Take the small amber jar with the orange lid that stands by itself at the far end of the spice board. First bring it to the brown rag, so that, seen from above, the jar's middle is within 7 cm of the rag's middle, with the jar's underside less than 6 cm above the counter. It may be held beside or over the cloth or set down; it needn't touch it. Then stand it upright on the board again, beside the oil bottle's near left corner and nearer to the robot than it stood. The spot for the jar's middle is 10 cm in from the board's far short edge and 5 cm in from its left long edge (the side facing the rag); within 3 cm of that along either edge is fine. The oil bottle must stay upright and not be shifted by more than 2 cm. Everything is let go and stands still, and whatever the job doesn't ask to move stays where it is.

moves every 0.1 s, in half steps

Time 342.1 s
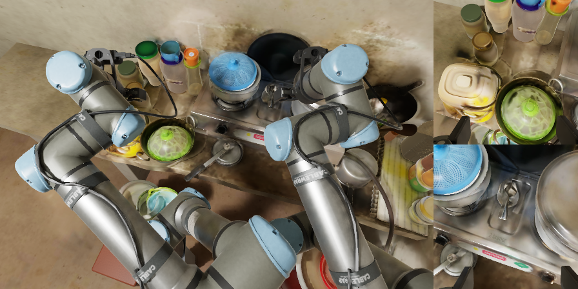C562 R558665374498589545600500504088 L430659370498587550600501502087

R500500500502474487464 L500500498484500499500
R500500500501448475464 L500502498467500498500
R500500500501430465466 L500500498455500499500
R500500500501430465482 L500502498453500499500
R500500500501430465500 L499500496455500501500
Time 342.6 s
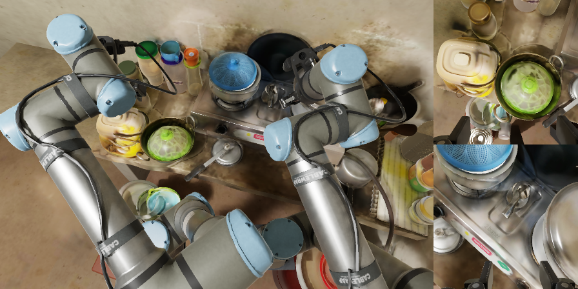C562 R558665373498589545587480544052 L431659369499597525600500502087

R500498500501430465500 L499502496455500499500
R500498500501430465500 L499500496455500499500
R498498502503430465500 L500500498453500499500
R498500500502454477500 L500500500471500499500
R498500500502480489500 L500500500488500500500
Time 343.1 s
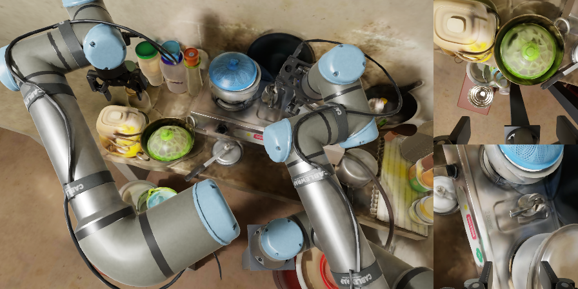C562 R558665374498589545551462578052 L430659369500600494600500502087

hold
hold
hold
R505498503
R515496513497500496500
R532492530494498491500
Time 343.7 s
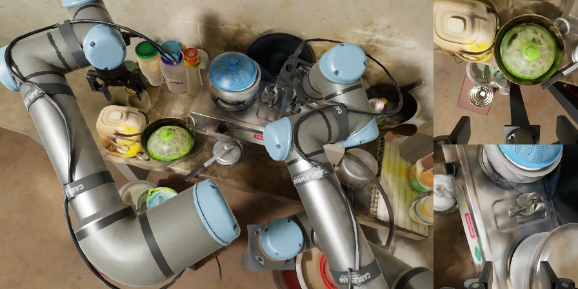C562 R559665375499590544550462578052 L430659369500600494600501502087

R552490547489496486500
R573492559486494482500
R593496569484494481500
R615502577480492481500
R642510580476492482500
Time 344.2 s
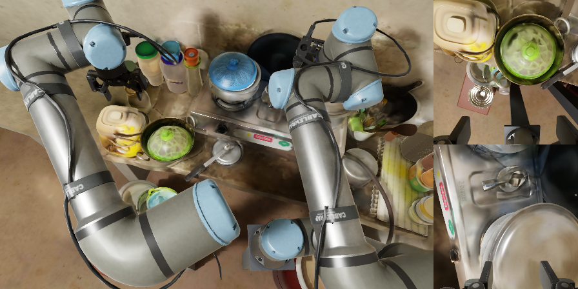C562 R579664389510594533541466585052 L430659369500600494600501502087

R666522578473490485500
R687536570473488487500
R707552557471486489500
R720566541470486494500
R730578520469488498500
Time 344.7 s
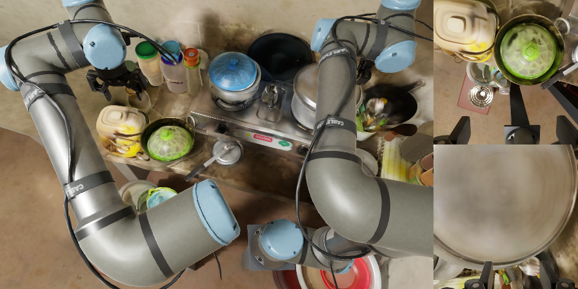C562 R623674403516598513530483594052 L430659369500600494600501502087

R734588499470488502500
R730596478473488505500
R716600458475488507500
R697598445479490508500
R667590439483492509500
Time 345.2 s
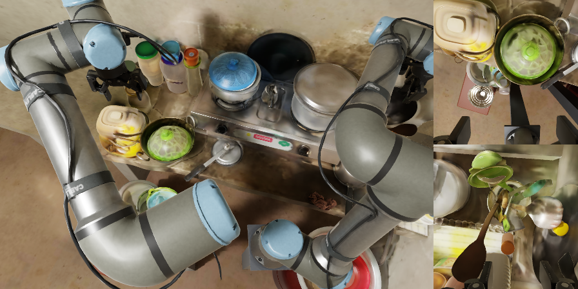C562 R668693397512599496522501598052 L430659369500600494600501502087

R637578441487492509500
R600560450489494508500
R561538468493496505500
R528516486
R507506497
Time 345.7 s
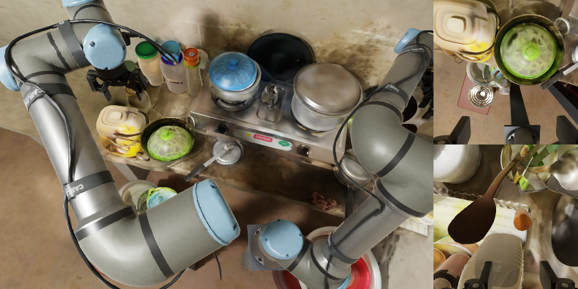C562 R689705388507599489518509598052 L430659369500600494600501502087

hold
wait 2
R503534504498490500500
R505606507494466499500
R505668507489446498500
R500656502490448500500
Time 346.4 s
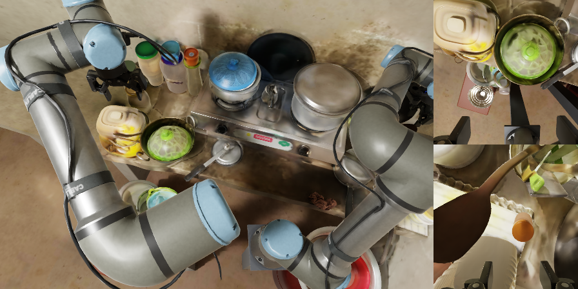C562 R690724388510599487497513599052 L430659369500600494600501502087

R498582500496474499500
R498524500498492500500
hold
hold
hold
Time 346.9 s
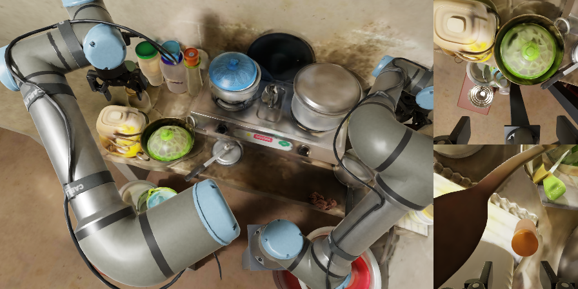C562 R690731388511598486489515598052 L430659369500600494600501502087

hold
R496510501
R494522501498498498500
R492532502
R493532503
R492532502498498500500
R492532502
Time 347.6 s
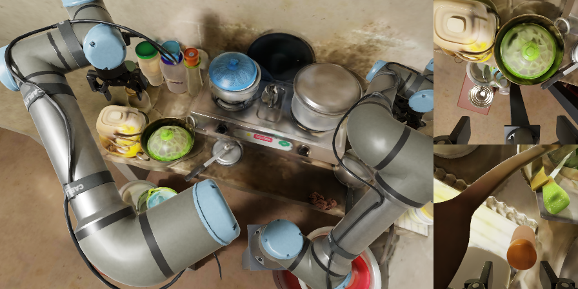C562 R689737389512598485488516598052 L430659369500600494600501502087

R494532501498496498500
R494530503
R494528501498498498500
R494526501
R494522499498500498500
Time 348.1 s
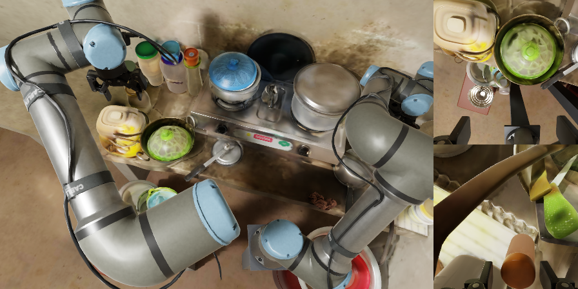C562 R688743389513598484486518597052 L430659369500600494600501502087

R494520501
R496514499498500498460
R498508500498500500460
R500502498498500500460
R500502498500500500463
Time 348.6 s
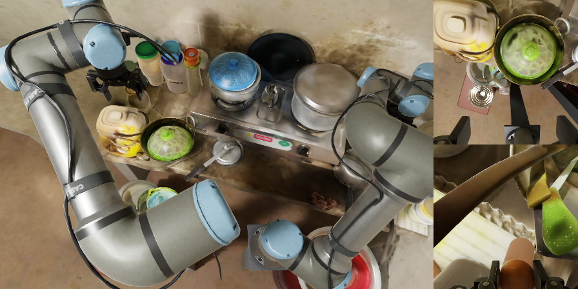C562 R687745389513598483487519597037 L430659369500600494600501502087

R500502498500500500463
R500502500500500500463
hold
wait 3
R502492498
R504482497
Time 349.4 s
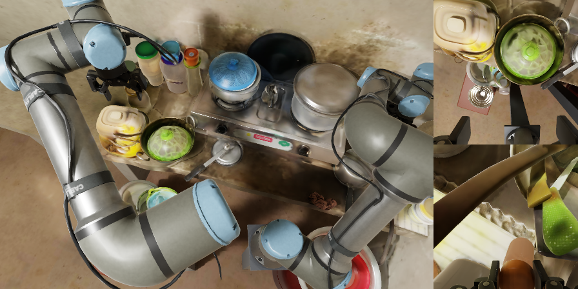C562 R687745389513598483486519597037 L430659369500600494600501502087

R507472497
R510464498502500502490
R510464498
R510464498
R508474498
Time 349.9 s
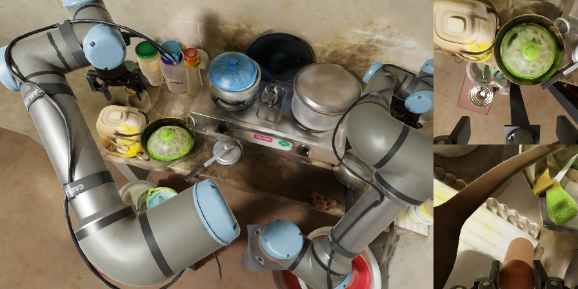C562 R689739389512598483486519597037 L430659369500600494600501502087

R506484499
R502492500
R502494500
R500494500
R500496500
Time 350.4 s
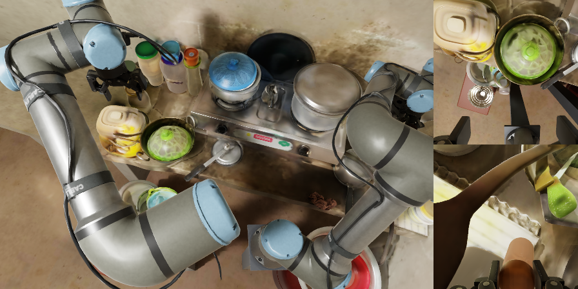C562 R689738388512598483486518597037 L430659369500600494600501502087

R500498500
hold
hold
R505434495503504495490
R507286474515514483490
R505300475515512483490
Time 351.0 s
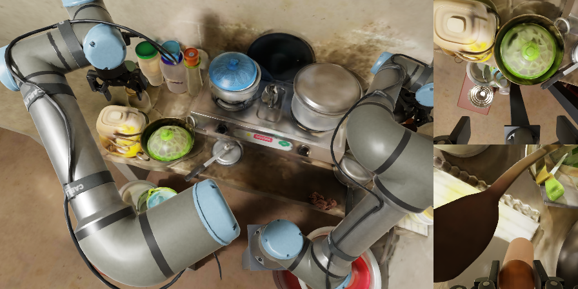C562 R690725387515598485489516598037 L430659369500600494600501502087

R494242448522518477490
R485296446517516482490
R487326454513514485490
R495452485
hold
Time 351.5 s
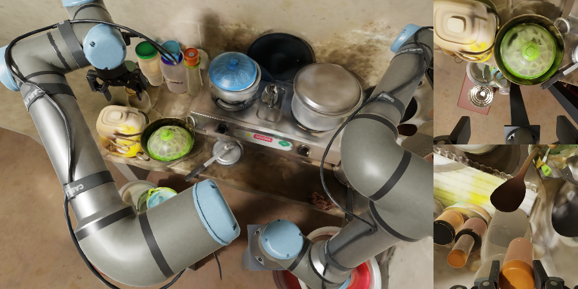C562 R688684378527596495501505600037 L430659369499600494600501502087

R500504502
R500504502
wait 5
R494500499500498500490
R479502498500494502490
R456506492498486502490
R432508487498478500490
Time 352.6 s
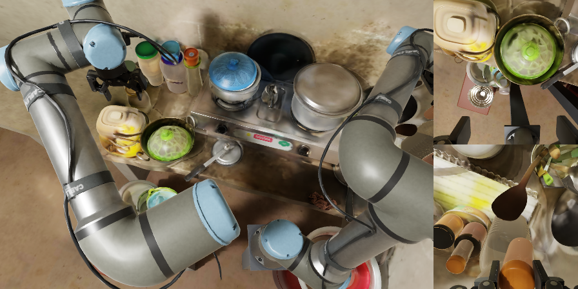C562 R683686378526597495495506600037 L430659369499600494600501502087

R410514479498472500490
R394520470496468501490
R380528460496462501490
R372540450494458501490
R365552437496456501490
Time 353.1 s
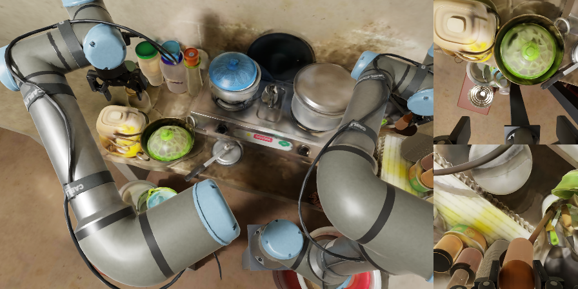C562 R658693370526597499468510594037 L430659369499600494600501502087

R365564426494454501490
R365576416496452501490
R373586411494452501490
R380596405494452501490
R390602405494454499490
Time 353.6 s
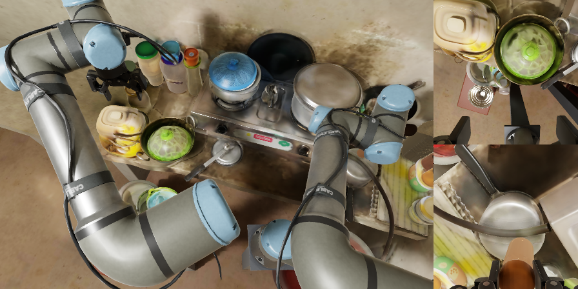C562 R629712350524597504436513575037 L430659369499600494600501502087

R402604407496456499490
R415606411496458499490
R431598420498462500490
R443592430498468500490
R456576441498474500490
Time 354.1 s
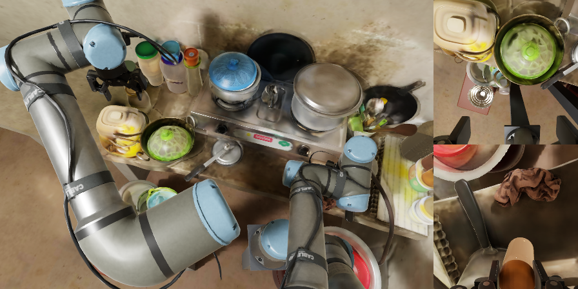C562 R613732333523597508417515554037 L430659369499600494600501502087

R469560457498480498490
R481536473498488500490
R492516489
R497504496
hold
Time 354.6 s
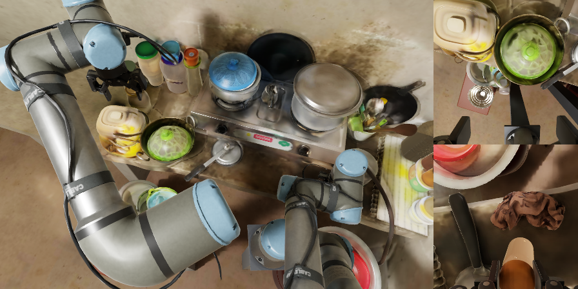C562 R609740327522597508413516546037 L430659369499600494600501502087

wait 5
R511480514504500499490
R542436547510502498490
R587380583515502495490
R625350600519502492490
R636358590518502490490
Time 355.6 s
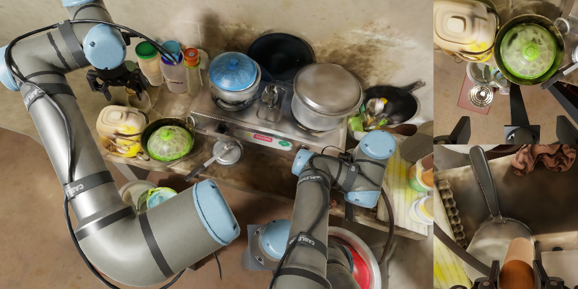C562 R625720341526595518414514549037 L430659369499600494600501502087

R605400559513502491490
R552452527505502495490
R514488508
hold
hold
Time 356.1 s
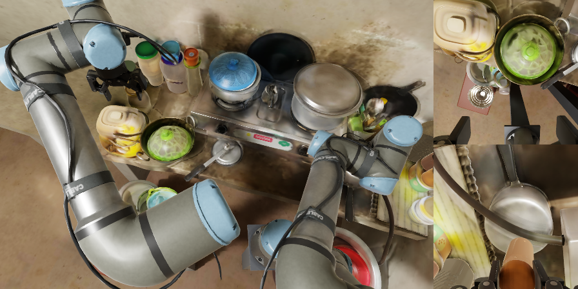C562 R634710346529593521415515550037 L430659369499600494600501502087

hold
R507502507
R531508523500498502490
R566520544500496502490
R601538560501494504490
R629558565503494504490
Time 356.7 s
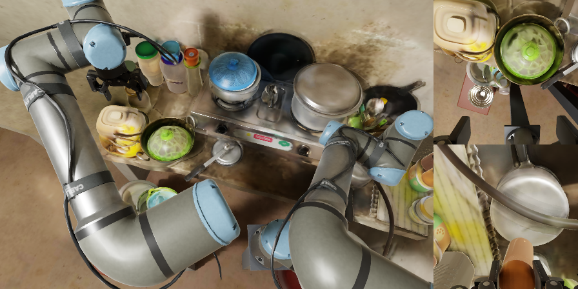C562 R647715354527594522413513548037 L430659369499600494600501502087

R648578557503494504490
R651592544502494502490
R640598528502494500490
R615586514
R574560506502498500490
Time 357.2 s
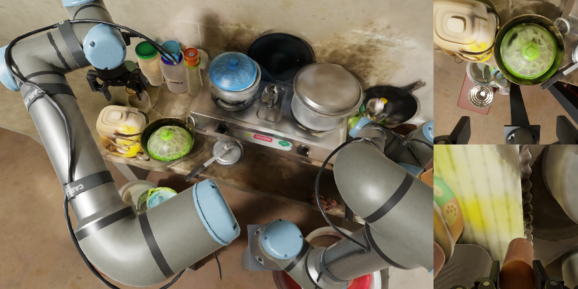C562 R677735362525594525411512545037 L430659369499600494600501502087

R535528503
R508508500
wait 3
R507508503
R512516508
R514522511
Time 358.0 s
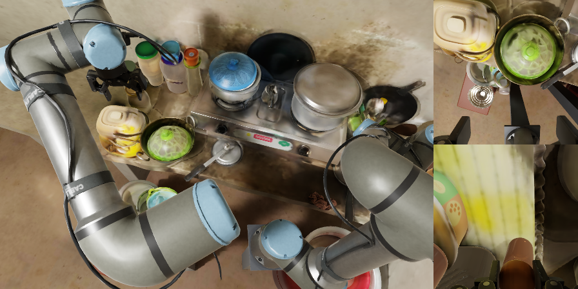C562 R681739363525594525411512545037 L430659369499600494600501502087

R514520511
R514520509500498502490
R516520507
R514516508
R511514506
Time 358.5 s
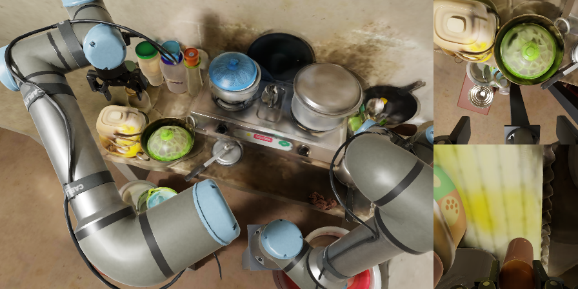C562 R684743364524594525411511544037 L430659369499600494600501502087

R507510507
R507508505
R505504503500498500514
R502502502500498500510
R500500500500500500510
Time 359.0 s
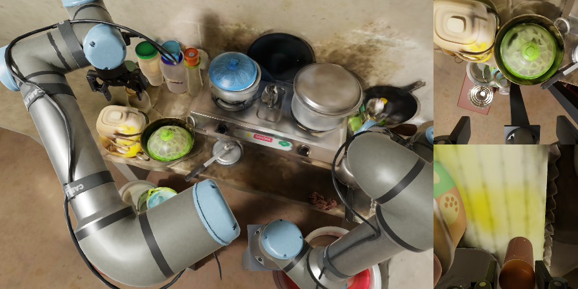C562 R685744365524594526410511543045 L430659369499600494600501502087

R500500502500500500505
hold
hold
hold
hold
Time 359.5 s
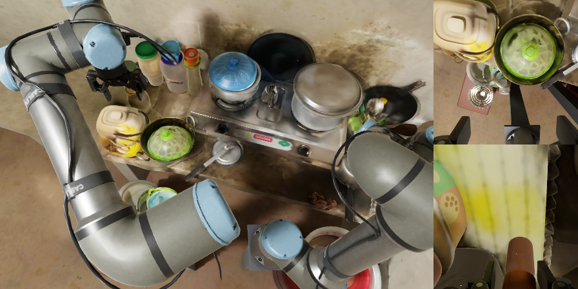C562 R685744365524594526410511543047 L430659369499600494600501502087

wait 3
R497492496
R495482493
R492472491
R490470490
R490470490
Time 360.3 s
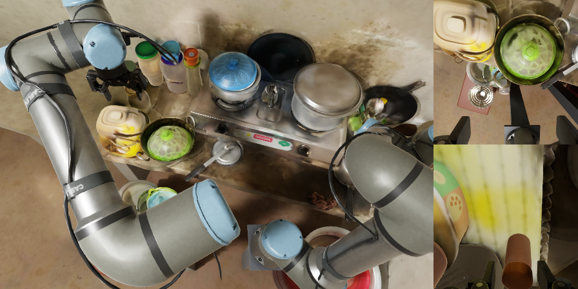C562 R683740364524594526410511543047 L430659369499600494600501502087

R488470488
R488470488
R488470488
R488472488
R488472488
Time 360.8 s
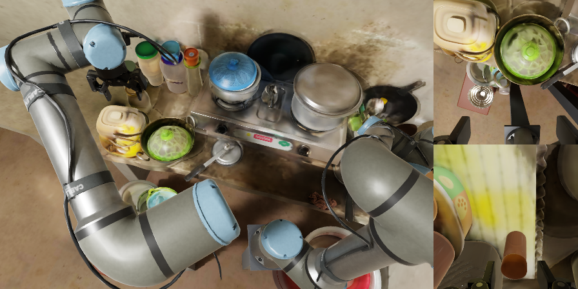C562 R681734362524594526410511543047 L430659369499600494600501502087

R487472486
R487472486
R492482489
R497490494
hold
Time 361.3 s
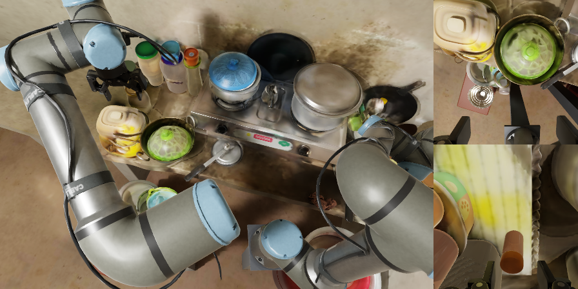C562 R679730360524594526410511543047 L430659369499600494600501502087

hold
hold
hold
hold
hold
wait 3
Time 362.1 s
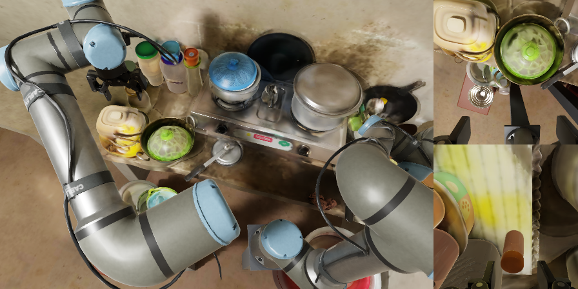C562 R679730360524594526410511543047 L430659369499600494600501502087

hold
hold
hold
hold
hold
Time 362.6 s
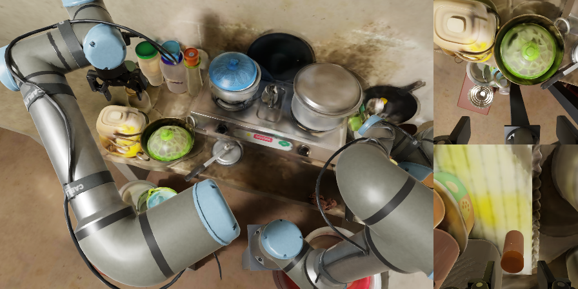C562 R679730360524594526410511543047 L430659369499600494600501502087

done
